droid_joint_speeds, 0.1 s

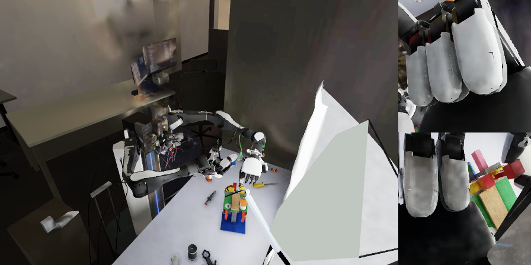R joints 4 -75 62 -154 56 -87, 421 101 324, 70 72 3, 32 -35 88, 89, tips 28 131 77, 32 16 84, 22 77 10, 38 76 -3, 52 74 -17. L joints -1 -82 113 116 -68 -48, 498 69 237, -62 -23 -75, 37 -93 -2, 20, tips 33 -91 73, 34 -44 75, 21 -71 12, 35 -70 -1, 51 -70 -13. Camera 782 -809 1092, -45 72 -53, 85 53 0

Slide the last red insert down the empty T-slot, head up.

[0.00, 0.00, 0.00, 0.00, 0.00, 0.00, 0.01, 0.000, 0.000, 0.000, 0.000, 0.000, 0.000, 0.000, 0.000, 0.000, 0.000, 0.000, 0.000, 0.000, 0.000, 0.000, 0.01, 0.00, 0.00, 0.00, 0.00, 0.01, 1.00, 0.000, 0.000, 0.000, 0.000, 0.000, 0.000, 0.000, 0.000, 0.000, 0.000, 0.000, 0.000, 0.000, 0.000, 0.000]
